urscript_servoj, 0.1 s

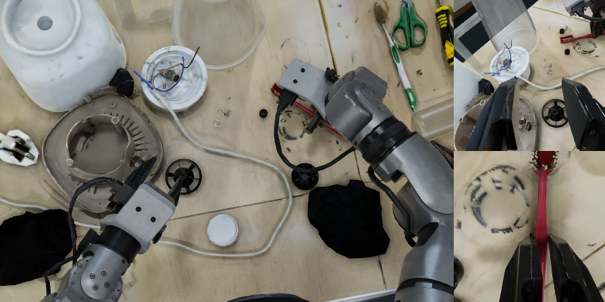R joints -69 -35 55 32 24 65 45, 340 -148 13, 10 14 -99, 75 -66 -2, 10. L joints -6 69 4 -58 -64 48 12, 257 91 171, 74 -52 -41, -65 -71 -27, 35. Camera 113 30 964, 20 -3 -98, -14 -99 0
servoj([-1.1983, -0.6083, 0.9560, 0.5640, 0.4184, 1.1348, 0.7789]) # right
rq_move(222) # right
servoj([-0.1102, 1.2101, 0.0765, -1.0106, -1.1182, 0.8453, 0.2104]) # left
rq_move(142) # left

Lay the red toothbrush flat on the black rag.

servoj([-1.2143, -0.6337, 0.9562, 0.5209, 0.4267, 1.1730, 0.7919]) # right
rq_move(245) # right
servoj([-0.1933, 1.1511, -0.0636, -1.0298, -1.0756, 0.8756, 0.3132]) # left
rq_move(143) # left
